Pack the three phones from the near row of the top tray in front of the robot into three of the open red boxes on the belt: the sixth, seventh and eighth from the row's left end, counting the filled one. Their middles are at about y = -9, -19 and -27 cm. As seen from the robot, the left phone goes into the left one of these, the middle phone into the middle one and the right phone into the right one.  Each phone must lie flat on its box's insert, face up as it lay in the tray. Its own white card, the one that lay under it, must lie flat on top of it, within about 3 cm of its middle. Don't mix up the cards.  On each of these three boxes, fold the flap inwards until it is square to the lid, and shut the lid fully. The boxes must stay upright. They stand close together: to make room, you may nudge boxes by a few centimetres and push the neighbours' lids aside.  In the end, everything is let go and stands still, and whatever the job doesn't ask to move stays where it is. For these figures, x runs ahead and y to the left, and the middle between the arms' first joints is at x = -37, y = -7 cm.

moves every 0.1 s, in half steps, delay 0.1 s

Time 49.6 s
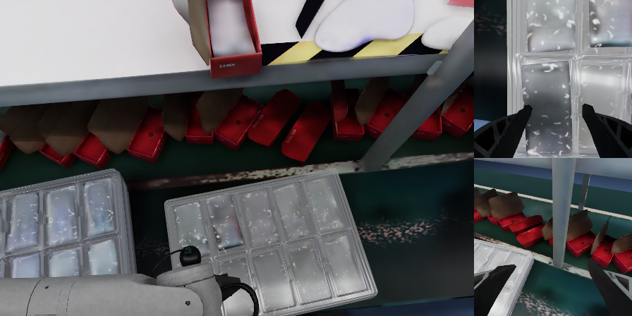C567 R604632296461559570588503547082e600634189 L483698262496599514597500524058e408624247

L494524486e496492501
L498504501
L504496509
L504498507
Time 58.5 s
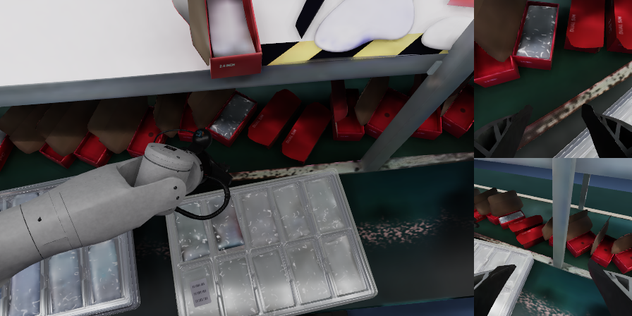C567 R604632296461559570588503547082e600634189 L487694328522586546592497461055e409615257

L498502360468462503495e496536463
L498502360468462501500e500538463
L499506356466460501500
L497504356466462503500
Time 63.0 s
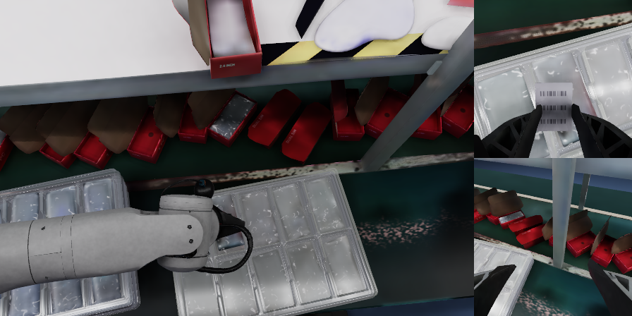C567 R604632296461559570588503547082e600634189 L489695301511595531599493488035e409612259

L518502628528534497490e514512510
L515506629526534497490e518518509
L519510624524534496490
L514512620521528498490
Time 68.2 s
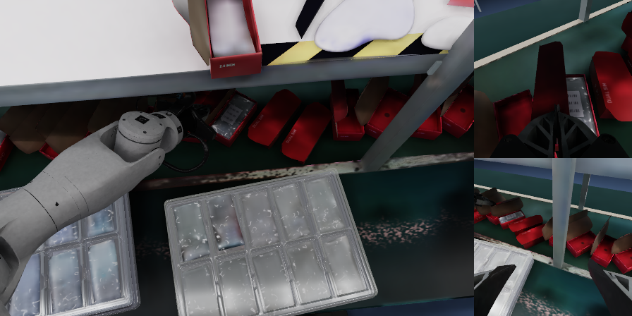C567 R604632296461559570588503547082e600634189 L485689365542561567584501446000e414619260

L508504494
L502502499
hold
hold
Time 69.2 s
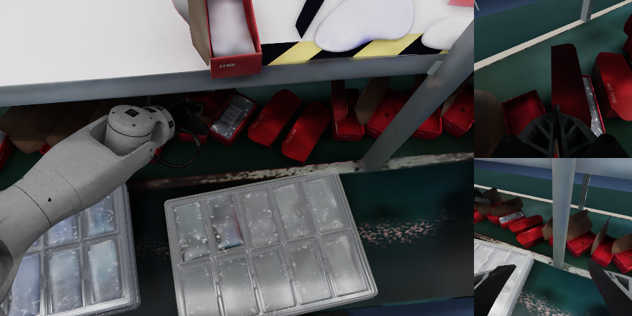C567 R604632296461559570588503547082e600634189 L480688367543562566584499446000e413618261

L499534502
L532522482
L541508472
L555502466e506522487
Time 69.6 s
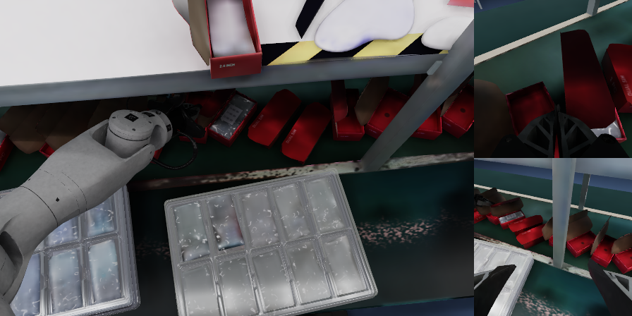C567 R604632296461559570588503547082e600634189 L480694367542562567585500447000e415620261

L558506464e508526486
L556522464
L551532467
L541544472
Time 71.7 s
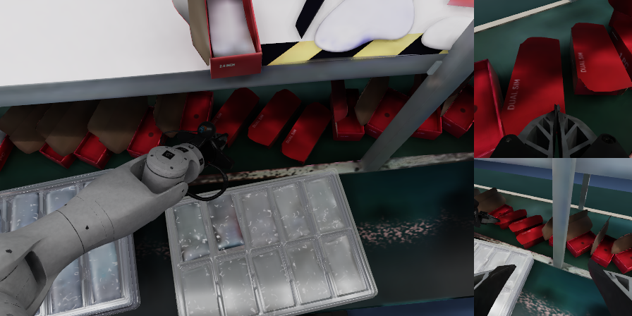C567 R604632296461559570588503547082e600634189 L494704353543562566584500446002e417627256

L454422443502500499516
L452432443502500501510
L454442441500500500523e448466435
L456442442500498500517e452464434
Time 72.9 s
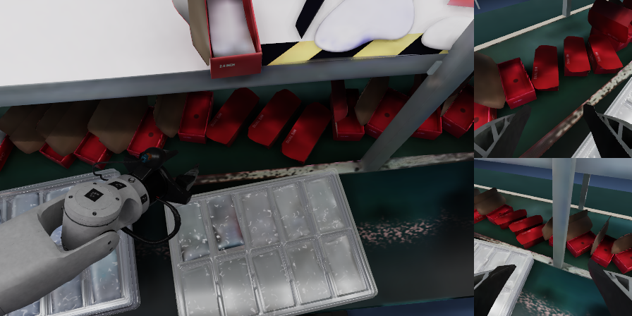C567 R604632296461559570588503547082e600634189 L475676326543562566584499446059e394606230

L501494502
L499496502
hold
hold
hold
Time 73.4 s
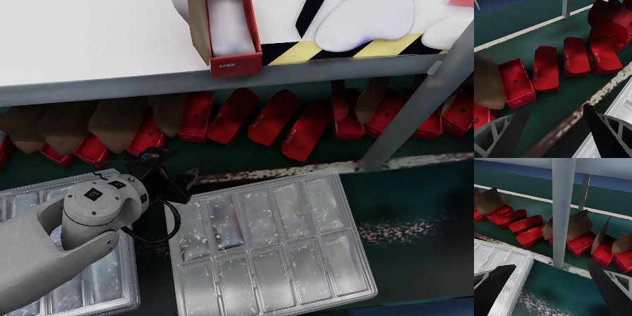C567 R604632296461559570588503547082e600634189 L475676326543562566584499446059e394606230

hold
hold
hold
hold
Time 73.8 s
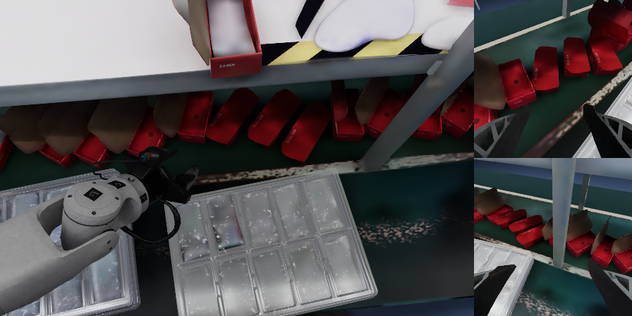C567 R604632296461559570588503547082e600634189 L475676326543562566584499446059e394606230

hold
hold
hold
hold
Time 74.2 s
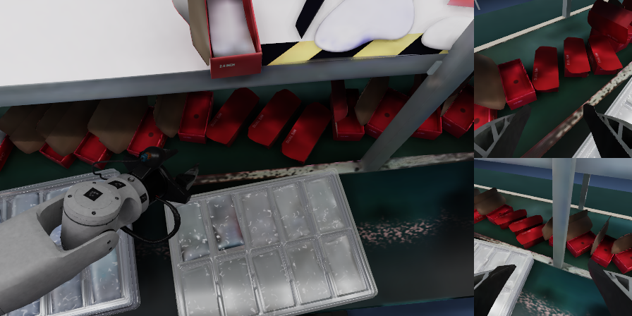C567 R604632296461559570588503547082e600634189 L475676326543562566584499446059e394606230

hold
hold
hold
hold
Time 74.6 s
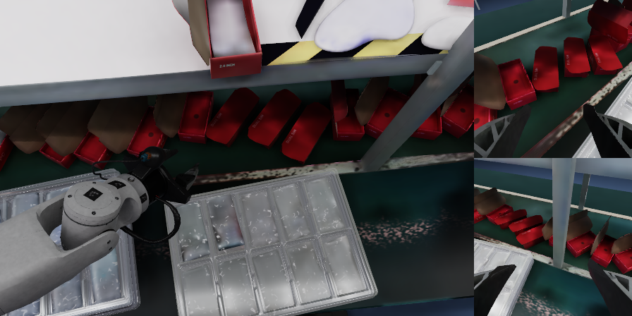C567 R604632296461559570588503547082e600634189 L475676326543562566584499446059e394606230

done
